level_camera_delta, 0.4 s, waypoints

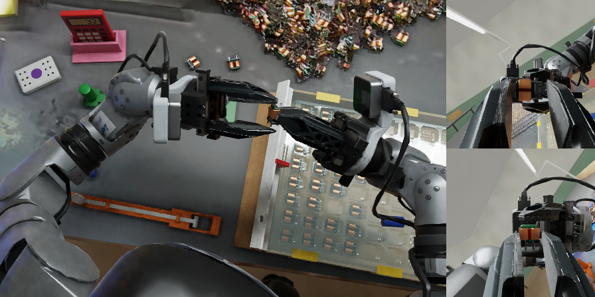R 65 488 150, -88 -38 28, -18 82 55, 18. L 47 483 151, 89 -37 -28, -3 54 -84, 28. Camera 724, 0 97 23, 100 0 0

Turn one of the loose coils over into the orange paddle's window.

R500501500500500500493 L500500500500500501514
